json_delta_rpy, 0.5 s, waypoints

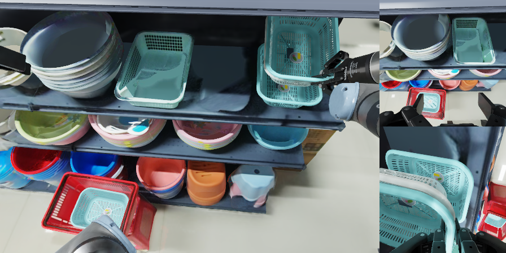R 592 -335 189, 45 45 -77, -88 6 -47, 17. L 378 363 427, 50 1 -86, -1 -100 -2, 87. Camera 74 -18 744, 52 7 -85, 8 -100 -4

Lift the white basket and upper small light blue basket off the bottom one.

{"right": {"position": {"x": -33.4, "y": 185.7, "z": 4.3}, "rotation": {"roll": -1.7, "pitch": 1.8, "yaw": 4.0}, "grip": 0.00}}
